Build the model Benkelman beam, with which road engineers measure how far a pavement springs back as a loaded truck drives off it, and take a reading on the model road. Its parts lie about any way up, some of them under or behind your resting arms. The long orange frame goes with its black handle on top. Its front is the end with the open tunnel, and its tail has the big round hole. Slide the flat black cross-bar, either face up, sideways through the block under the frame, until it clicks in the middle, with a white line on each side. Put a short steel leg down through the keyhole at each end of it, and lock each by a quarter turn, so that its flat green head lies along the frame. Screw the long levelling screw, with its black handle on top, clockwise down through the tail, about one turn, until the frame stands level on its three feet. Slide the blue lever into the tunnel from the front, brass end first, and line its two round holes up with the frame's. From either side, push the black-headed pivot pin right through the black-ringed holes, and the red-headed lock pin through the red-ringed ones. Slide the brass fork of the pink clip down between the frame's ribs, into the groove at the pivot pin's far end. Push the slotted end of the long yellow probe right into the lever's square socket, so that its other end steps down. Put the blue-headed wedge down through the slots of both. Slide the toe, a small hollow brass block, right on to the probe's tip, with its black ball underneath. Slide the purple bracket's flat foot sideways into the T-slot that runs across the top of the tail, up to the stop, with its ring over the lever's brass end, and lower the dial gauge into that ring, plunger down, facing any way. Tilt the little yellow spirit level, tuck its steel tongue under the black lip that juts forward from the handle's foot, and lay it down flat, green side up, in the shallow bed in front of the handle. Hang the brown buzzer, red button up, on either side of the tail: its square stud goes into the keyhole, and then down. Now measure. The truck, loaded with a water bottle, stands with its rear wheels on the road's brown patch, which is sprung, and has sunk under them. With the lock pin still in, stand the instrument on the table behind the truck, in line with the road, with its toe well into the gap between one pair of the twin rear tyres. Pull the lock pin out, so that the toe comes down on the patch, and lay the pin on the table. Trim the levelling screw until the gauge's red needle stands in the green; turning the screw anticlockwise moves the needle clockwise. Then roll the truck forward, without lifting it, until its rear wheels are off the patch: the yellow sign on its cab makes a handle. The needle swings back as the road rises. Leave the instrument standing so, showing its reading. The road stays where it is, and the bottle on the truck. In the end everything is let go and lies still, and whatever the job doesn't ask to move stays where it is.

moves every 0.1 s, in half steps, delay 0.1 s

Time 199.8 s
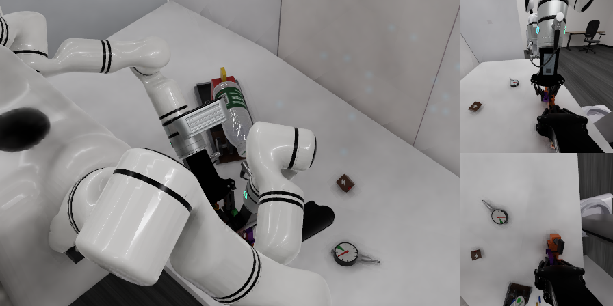C549 R506742416485595526417502445017e514675344 L500742418543564437417500444008e416671455

R477504481
R483504487
R487504491
R490504493e508496496
R490504493e510494497
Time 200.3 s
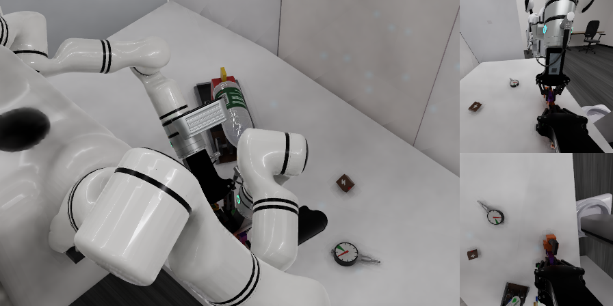C549 R504742414485595527417502445017e513675341 L500742418543564437417500444008e416671455

R490502493
R490502493
R490504493
R490502493
R492502492
R492502492
R492502492
R490502493
R490502493
R492502492
R492502492
R494502496
R498502498
R506502502
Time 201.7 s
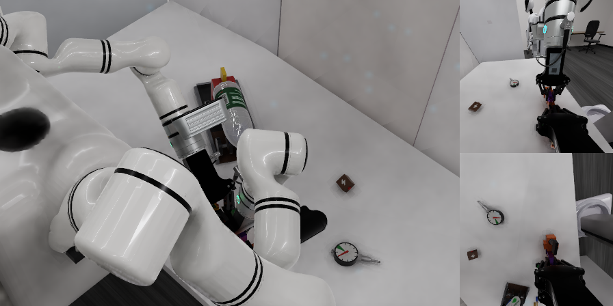C549 R504742414485595526417502445017e515674341 L500742418543564437417500444008e416671455

R514502507500500500490
R521502511
R525502515
R527500515502502496490 L498500496
R527500513502504494490 L496500494
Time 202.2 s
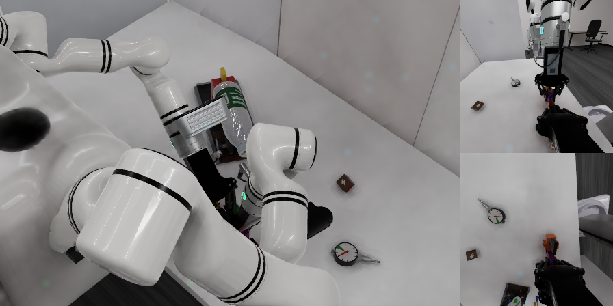C549 R505742415482595525417499444017e516673343 L501742419545564438418501443008e416671455

R525500511504504494490e514490499 L494500492
R524500509504504494490e514492497 L494500492
R524500509504502494490 L494500492
R524500509502502494490 L494500494
R522500509502502494490 L494500494
